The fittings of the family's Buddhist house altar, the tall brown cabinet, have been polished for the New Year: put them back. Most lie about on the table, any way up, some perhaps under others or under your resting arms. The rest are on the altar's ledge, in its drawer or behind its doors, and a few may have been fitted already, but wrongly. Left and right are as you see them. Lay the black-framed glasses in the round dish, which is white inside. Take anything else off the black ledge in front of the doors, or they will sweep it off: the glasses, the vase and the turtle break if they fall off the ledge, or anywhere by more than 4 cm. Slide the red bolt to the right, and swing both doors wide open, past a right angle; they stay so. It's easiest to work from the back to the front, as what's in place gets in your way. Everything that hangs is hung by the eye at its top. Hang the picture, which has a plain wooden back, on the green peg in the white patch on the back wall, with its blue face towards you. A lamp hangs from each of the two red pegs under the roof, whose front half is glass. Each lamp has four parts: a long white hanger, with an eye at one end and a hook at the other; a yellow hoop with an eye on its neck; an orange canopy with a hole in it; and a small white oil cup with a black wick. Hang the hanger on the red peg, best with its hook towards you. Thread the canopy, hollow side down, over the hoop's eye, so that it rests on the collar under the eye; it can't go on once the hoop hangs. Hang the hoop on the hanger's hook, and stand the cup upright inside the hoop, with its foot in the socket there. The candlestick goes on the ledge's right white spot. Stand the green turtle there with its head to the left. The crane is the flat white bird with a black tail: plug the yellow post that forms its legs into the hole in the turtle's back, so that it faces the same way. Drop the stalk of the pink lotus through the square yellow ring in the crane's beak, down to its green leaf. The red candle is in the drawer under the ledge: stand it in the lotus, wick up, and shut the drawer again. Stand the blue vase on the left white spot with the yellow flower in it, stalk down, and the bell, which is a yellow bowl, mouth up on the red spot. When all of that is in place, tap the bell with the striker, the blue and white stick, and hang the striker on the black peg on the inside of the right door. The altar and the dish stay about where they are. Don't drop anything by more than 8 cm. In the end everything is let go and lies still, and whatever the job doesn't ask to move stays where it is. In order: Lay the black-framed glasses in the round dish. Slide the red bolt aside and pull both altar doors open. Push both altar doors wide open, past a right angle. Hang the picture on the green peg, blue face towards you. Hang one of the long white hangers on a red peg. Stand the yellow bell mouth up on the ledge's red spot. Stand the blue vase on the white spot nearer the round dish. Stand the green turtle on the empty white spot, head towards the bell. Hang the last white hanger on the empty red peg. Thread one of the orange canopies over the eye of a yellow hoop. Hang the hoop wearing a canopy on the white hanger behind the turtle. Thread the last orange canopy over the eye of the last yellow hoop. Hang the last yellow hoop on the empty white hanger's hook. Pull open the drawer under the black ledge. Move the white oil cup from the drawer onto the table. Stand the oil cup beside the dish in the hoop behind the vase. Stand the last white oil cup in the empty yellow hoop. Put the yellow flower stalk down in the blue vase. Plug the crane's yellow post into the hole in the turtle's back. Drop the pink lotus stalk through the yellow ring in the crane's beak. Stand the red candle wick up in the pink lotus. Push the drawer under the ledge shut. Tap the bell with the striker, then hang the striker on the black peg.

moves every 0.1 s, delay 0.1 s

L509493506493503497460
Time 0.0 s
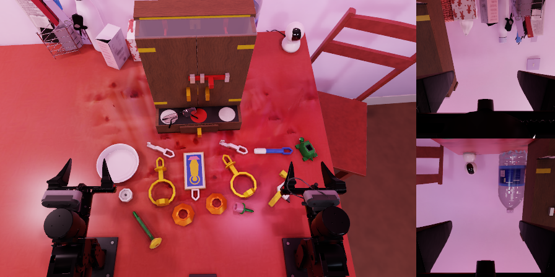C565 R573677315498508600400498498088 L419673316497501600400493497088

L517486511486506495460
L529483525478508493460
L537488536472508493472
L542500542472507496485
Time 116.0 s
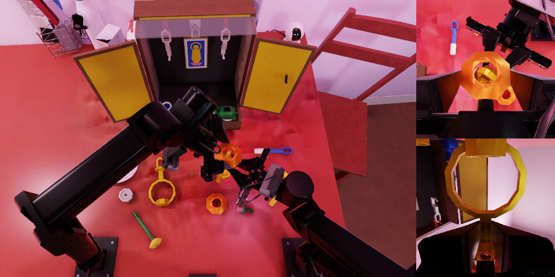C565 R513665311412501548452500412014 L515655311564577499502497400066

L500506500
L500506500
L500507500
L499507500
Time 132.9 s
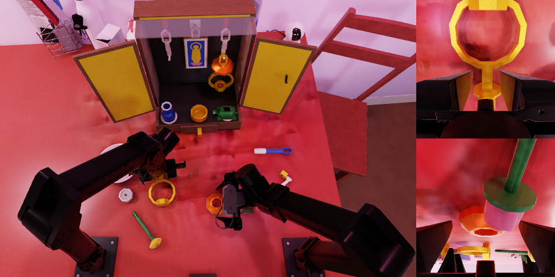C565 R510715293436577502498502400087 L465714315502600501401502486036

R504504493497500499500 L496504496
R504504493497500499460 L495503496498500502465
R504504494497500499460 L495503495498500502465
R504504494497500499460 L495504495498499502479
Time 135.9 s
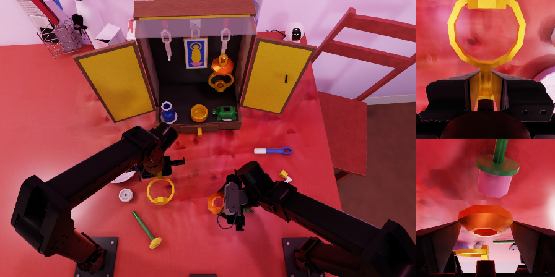C565 R511707291436577501498499400066 L465706314501600501401501486014

L498501498
L498501498
L498501498
L498501498
R501488498499499501490 L506493502505502498490
R503476495499498502490 L514485506512504494490
R504459490498496503490 L524476508520509488490
R506451486497494503490 L528473507525513484490
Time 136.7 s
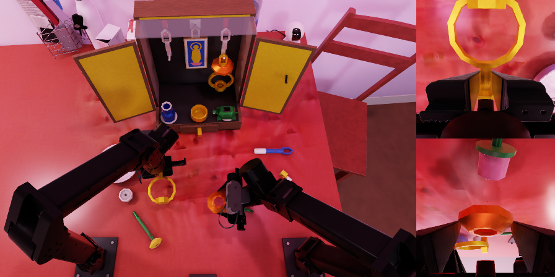C565 R510702291435576500499499400066 L466703314504600506401504488014

R505447484497494503490 L529475505527517483490
R505448483496495502490 L529477505528518483490
R502447485496496501490 L530478505528519483490
R499447486497497500490 L531476506529520483490
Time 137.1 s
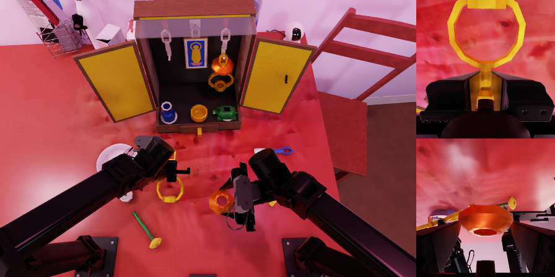C565 R511678287431572494505497400066 L476694315530589535405526515014

R495447490498498499490 L531474505529520483490
R493448493497499499490 L532471505530520483490
R487451502498501497490 L531468503531519483490
R482454507499502496490 L530465502532519483490
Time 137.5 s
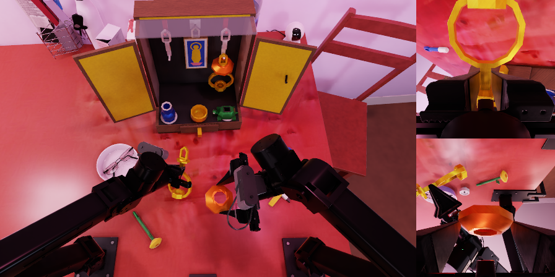C565 R508656284430570491509495400066 L485688315555566551417532546014

R476463521500503495490 L528460500534518484490
R473471530501504494490 L526457498535517484490
R480489543502505493490 L522454495535515484490
R488500551503504493490 L518452492536515484490
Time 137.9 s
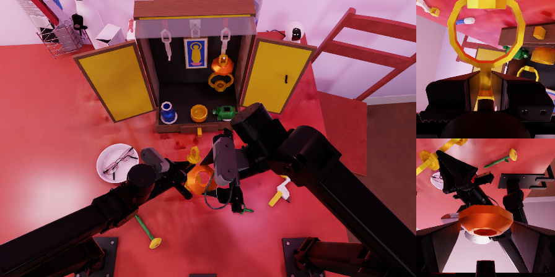C565 R497640293432573493506496400066 L494678315574535557434522572014

R499508547503503494490 L514457491531512486490
R506511537503501496490 L510462491526509488490
R506507519502500497490 L505474494516505492490
R502504507 L503483496509503495490
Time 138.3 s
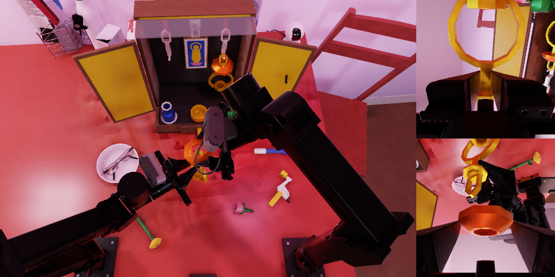C565 R496642308435576497502498400066 L498668313584508554445505584014

R500503500 L502490497504502497490
R500503501 L502492498503502498490
R500502501 L502492498503502498490
R500502501 L501492498503501498490
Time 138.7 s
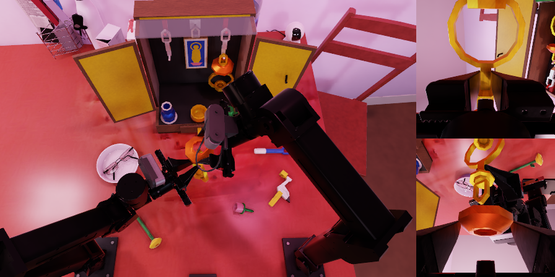C565 R497642309436577498502499400066 L498666312585503553447502585014

R500503501 L501492499503501497490
R500503501 L501493499502501497490
R500503501 L501492498502501497490
R500503501 L501492499502501498490
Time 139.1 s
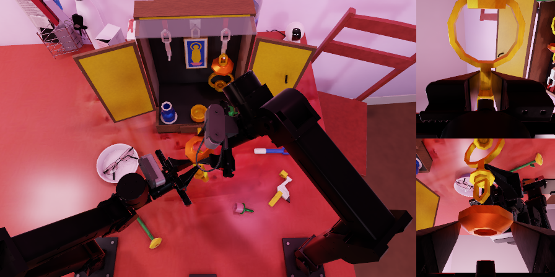C565 R497642309436577498502499400066 L498666312585503553447502585014

R500503501 L501493499502501498490
R499503501 L501493499502501498490
R500503501 L501492499502501498490
R500502501 L501492499502501498490
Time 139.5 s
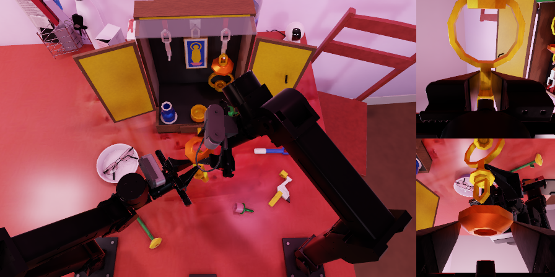C565 R497642309436577498502499400066 L498666312585504553447502585014

R500502501 L501492499502501498490
R500502501 L501492499503501497490
R500502501 L501492499503501497490
R500502501 L501491499503501497490
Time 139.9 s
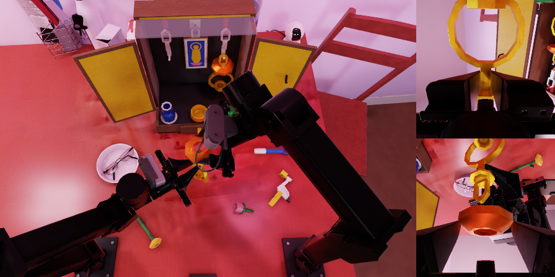C565 R497642309436577498502499400066 L498666312585504553447502585014

R500502501 L501492499502501498490
R500502501 L501492499502501498490
L501493499502501498490
L501492499502501497490
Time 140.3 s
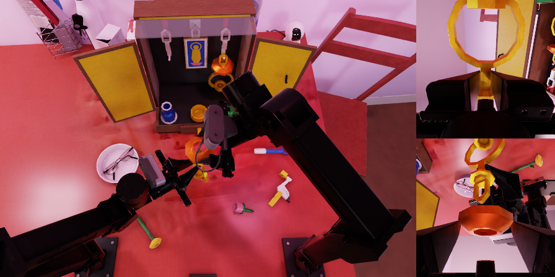C565 R497642309437577498502499400066 L498666312585504553447502585014

L501492499502501497490
L501491499503501497490
L501491499503501497490
L501491499503501497490
L501492498502501498490
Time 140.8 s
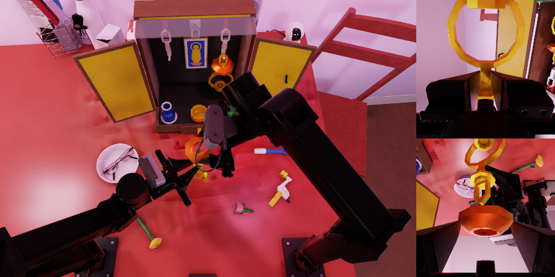C565 R497643309437577498502499400066 L498666312585503553447502585014

L500492498502501498490
R501502501500500501490 L501493499
R501505503500500502490 L501493499502501498490
R502503503 L501493499502501498490
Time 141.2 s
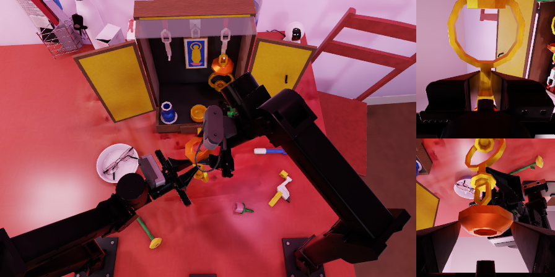C565 R497643310437577498502499400066 L498666312585503553447502585014

R501501502500500504490 L501493499502501497490
R500502501500499504490 L501492499502501497490
R500501501500499504490 L501492499503501497490
R499501500 L501492499503501498490
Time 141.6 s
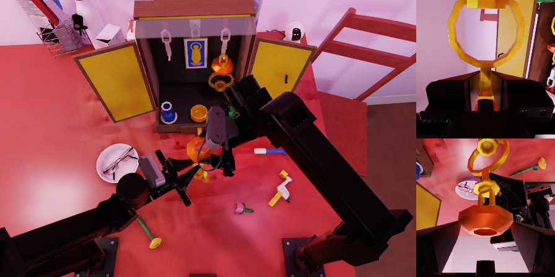C565 R497647311435576498502499400066 L498666312585503553447502585014

R499502499 L501492499502501498490
R499502498 L501492499502501498490
R499502498 L501492499502501498490
R499503498 L501492499502501497490
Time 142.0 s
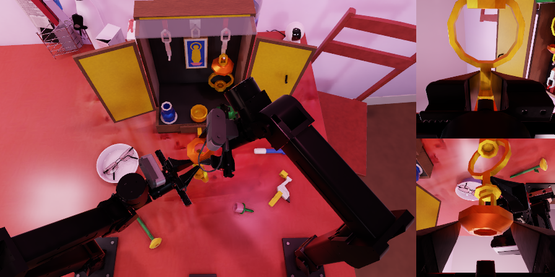C565 R497649311435576498502499400066 L498666312585504553447502585014

R499502498 L501492499502501497490
R499502498 L501491499503501497490
R499502498 L501491499503501497490
R499502498 L501491499502501498490
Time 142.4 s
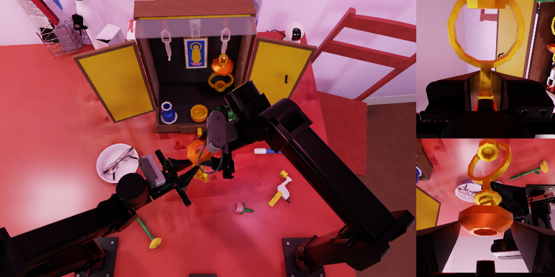C565 R497651311435576498502499400066 L498666312585503553447502585014

R499502498 L501492499502501498490
R499503498 L501493499502501498490
R499502498 L501491499503501497490
R498502498 L501491499503501497490
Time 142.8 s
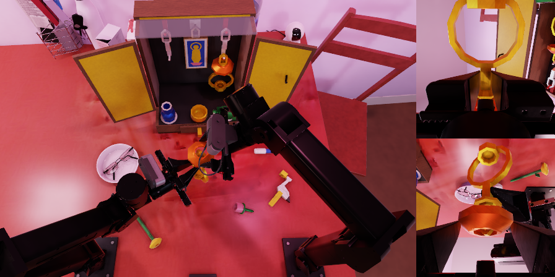C565 R497654311435576498502499400066 L498666312585504553447502585014

R498503498 L501491499503501497490
R499502498 L501491499502501497490
R499502498 L501492499502501497490
R499503498 L501492498502501498490
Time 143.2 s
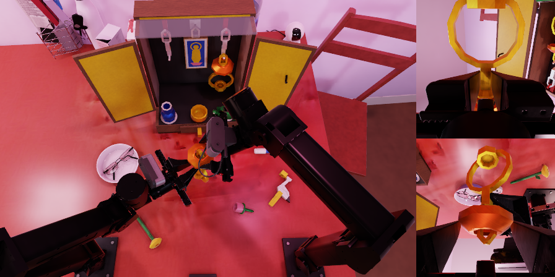C565 R497656311435576498502499400066 L498666312585503553447502585014

R499502499 L501492499502501498490
R498502499 L501493499502501498490
R498503498 L501492499502501497490
R499503498 L501492499503501497490
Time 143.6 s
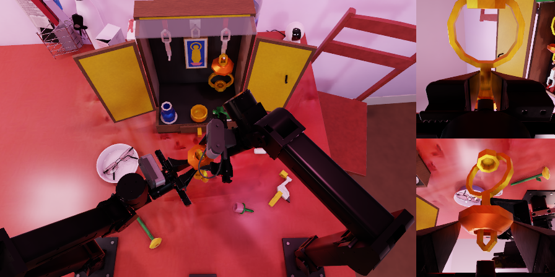C565 R497658311435576498502499400066 L498666312585503553447502585014

R499502499 L501491499503501497490
R499503499 L501491499502501498490
R499502499 L501492498502501498490
L501493499502501498490
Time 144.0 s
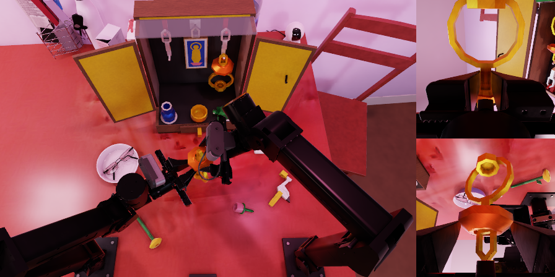C565 R497661311435576498502499400066 L498666312585504553447502585014

R499497499 L501491499503501497490
R499497498 L501490499503501497490
R500497498 L501489499503501497490
R500498498 L501490499503501497490
R499498498 L501491499503501497490
R499498499 L501491499503501497490
R500498499 L501490499503501497490
R500498498 L501490498503501497490
R500498498 L501491499503501497490
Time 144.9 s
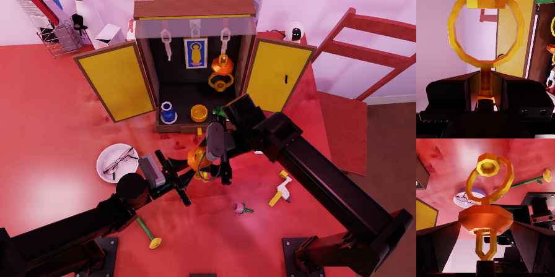C565 R497661311434575498502500400066 L498666312585504553447502585014

R499498498 L501491499502501497490
R499498499 L501490498503501497490
R500498499 L501491499503501497490
R500498499 L501492499502501497490
R500498499 L501491498503501497490
R500498499 L501491498503501497490
R499498499 L501491499503501497490
R500499499 L501491499502501497490
L501491498502501497490
L501492498502501498490
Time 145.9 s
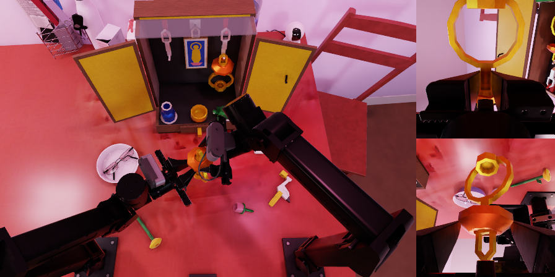C565 R497661311434575498503499400066 L498666312585503553447502585014

L501492499502501498490
L502493499502501498490
L502492499502501498490
L501491499503501497490
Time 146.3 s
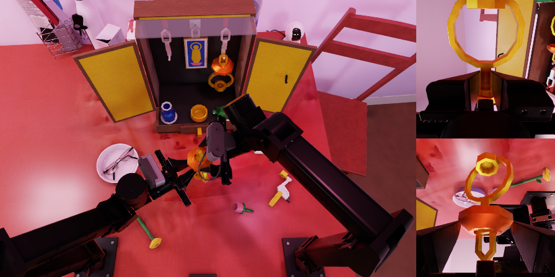C565 R497661311434575498503499400066 L498666312585503553447502585014

L502491499502501497490
L502491499503501497490
L501491499503501497490
L501491498503501497490
L501491498502501497490
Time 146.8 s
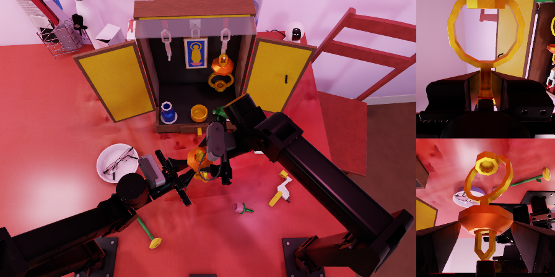C565 R497661311433575498503499400066 L498666312585503553447502585014

L501492498502501498490
L501492499502501498490
L501493499502501498490
L501492499502501498490
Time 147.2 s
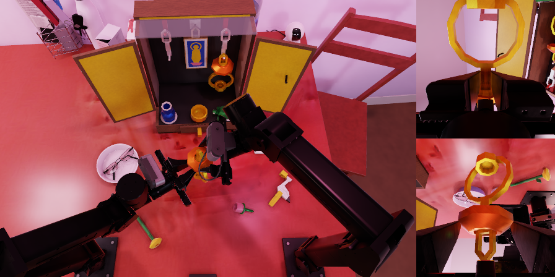C565 R497661311434575498503499400066 L498666312585503553447502585014

L502492499502501498490
L502493499502501498490
L502491499503501497490
L501491499503501497490
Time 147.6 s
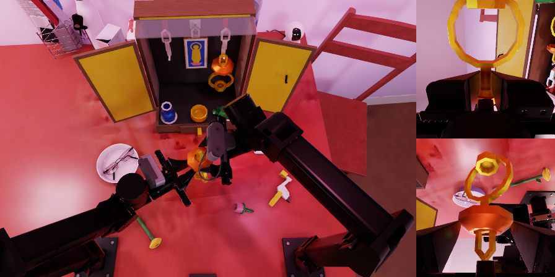C565 R497661311434575498503499400066 L498666312585504553447502585014

L501490499503501497490
L501490499502501497490
L501491499502501497490
R500500500500500500516 L502492499502501498490
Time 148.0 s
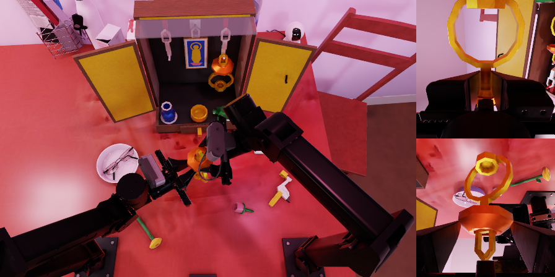C565 R497661311434575498503499400066 L498666312585504553447502585014

R500500500500500500516 L502492499502501498490
R500500500500500500514 L501492499502501497490
L501489499503501497490
L501488499503501497490
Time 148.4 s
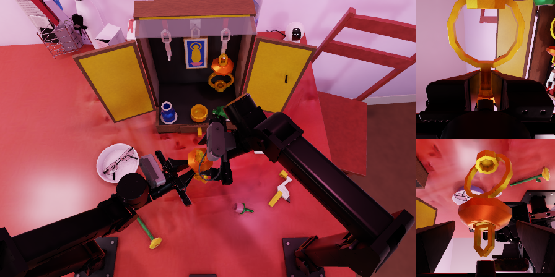C565 R497661311433574497503499400080 L498667312585505553447502585014

L501489499503501497490
L502490499503501497490
R509490500 L500489511503496497490
R518480500 L497488523502491498490
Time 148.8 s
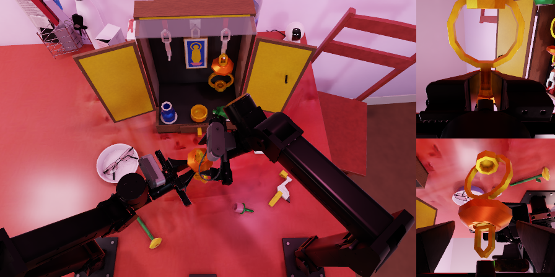C565 R497661311433574497503499400081 L498667312585505553447502585014

R529477504502504499500 L493486540502483498490
R536480506503508498500 L491485551502479499490
R547492513506517496500 L489483556502476499490
R554501518509523494500 L488481555502476498490
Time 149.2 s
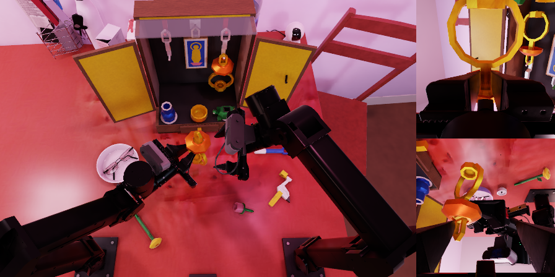C565 R509653313434575505493501400081 L496666327571507570430501571014

R558506519510527493500 L488479555504476497490
R559507519510529494500 L488480555504475497490
R561507515511530495500 L489479555505474496490
R561507512511530495500 L489479554505473495490
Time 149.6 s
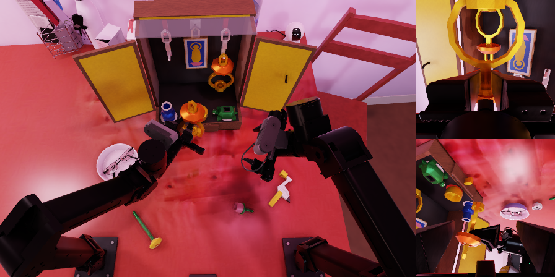C565 R531655318447577535461514409081 L491662349546507589411499546014

R561507508511531495500 L485483554505471495490
R561508505511532495500 L481486553505469494490
R562508500511532496500 L472495548504468495490
R562509497512532496500 L466501543504469496490
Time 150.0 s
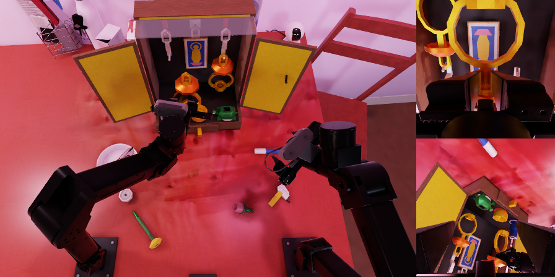C565 R554659319471574561431527433081 L486660370510502599400500510014

R551507496510527496500 L466503532503476497490
R540504497509522497500 L471501522503482498490
R523500500506513498500 L485495511503491498490
R510498501504506499500 L496494504503497498490
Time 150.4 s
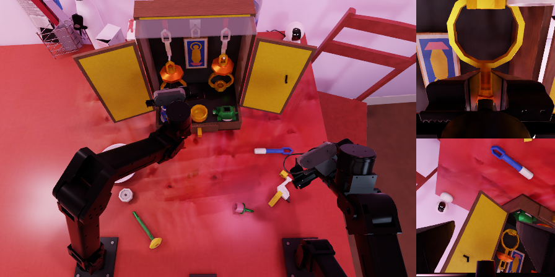C565 R570662317493568573416536459081 L475663380482502598402500482014

R503497502502502499500 L502493501503500498490
R503497502 L502493501503501498490
R502497502 L502493501503501498490
R502497502 L502493501503501498490
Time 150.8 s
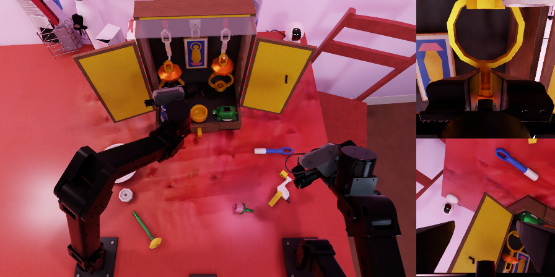C565 R572663317497567574415537463081 L473663381479501598402501479014

R502496501 L502493501503500498490
R502496501 L502493501503500498490
R502496501 L502495501
R502496501 L502497500
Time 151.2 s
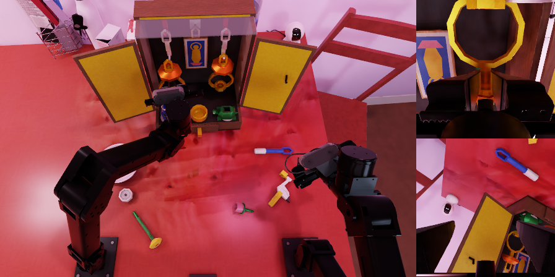C565 R572663317497567574415537463081 L473662381479500598402502479014

R502496501 L502497500
R501497501 L501497500
R501498501 L501497500
R501498501 L501497500
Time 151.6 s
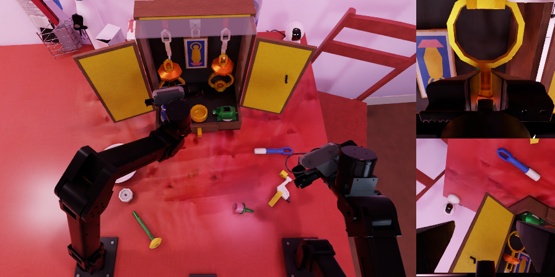C565 R573662317498566575414537464081 L473662381479500598402502479014

R500498501 L501497500
R500498501 L501497500
R500499501 L501498500
L501498500
L501498500
R501499501
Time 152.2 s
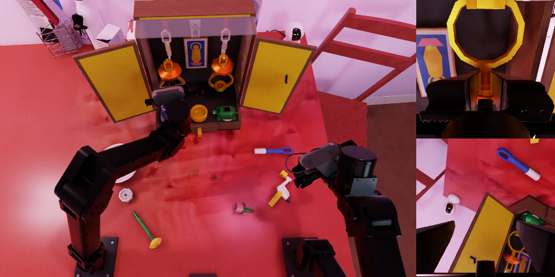C565 R573662317498566575414538464081 L473662381479499598402503479014

R501499501
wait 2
L501500503
L500500506500500501490
L500501506
L499501507499499502490
L499501508
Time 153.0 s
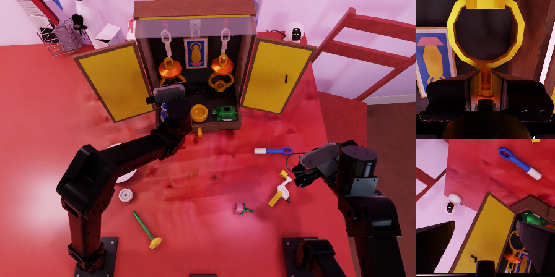C565 R573662317498566575414538465081 L474661383478499598402502478014

L498502506
L498504506500499501490
L499504507
L499502506
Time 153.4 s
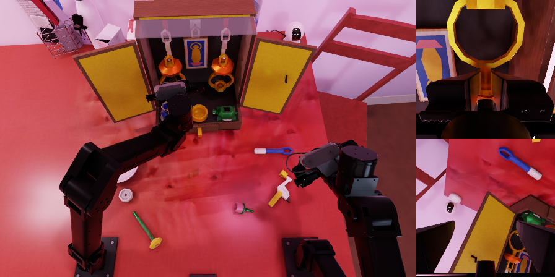C565 R573662317498566575414538465081 L473661385477499597403501477014

L498501507
L499502508
L499504507
L499505505
